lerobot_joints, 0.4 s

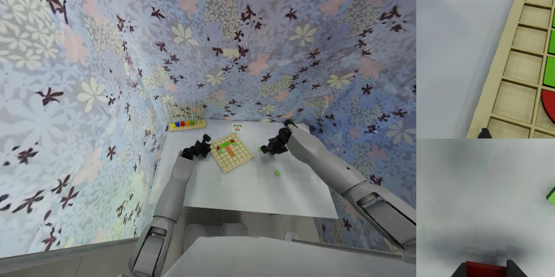R joints -24 -42 41 76 41 0 75, 559 -345 29, -1 0 -100, 95 32 -1, 23. L joints 4 6 -12 -75 -12 15 35, 614 50 19, 60 -59 -55, -71 -71 -1, 0. Torso joints -205. Base. Camera 162 61 824, 53 0 -85, -1 -100 0
{"right_j1.pos": -24.1, "right_j2.pos": -42.4, "right_j3.pos": 41.3, "right_j4.pos": 76.0, "right_j5.pos": 40.7, "right_j6.pos": -0.1, "right_j7.pos": 75.4, "right_grip.pos": 26, "left_j1.pos": 4.3, "left_j2.pos": 5.9, "left_j3.pos": -12.4, "left_j4.pos": -74.9, "left_j5.pos": -12.5, "left_j6.pos": 15.3, "left_j7.pos": 34.7, "left_grip.pos": 0, "t1.pos": -205.0, "forward.pos": 0.0, "left.pos": 0.0, "turn_left.pos": 0.0}

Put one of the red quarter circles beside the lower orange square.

{"right_j1.pos": -25.5, "right_j2.pos": -43.3, "right_j3.pos": 45.0, "right_j4.pos": 77.2, "right_j5.pos": 42.9, "right_j6.pos": 11.6, "right_j7.pos": 74.2, "right_grip.pos": 18, "left_j1.pos": 4.0, "left_j2.pos": 6.0, "left_j3.pos": -12.6, "left_j4.pos": -74.5, "left_j5.pos": -12.9, "left_j6.pos": 16.3, "left_j7.pos": 34.3, "left_grip.pos": 0, "t1.pos": -205.0, "forward.pos": 0.0, "left.pos": -0.1, "turn_left.pos": 0.0}
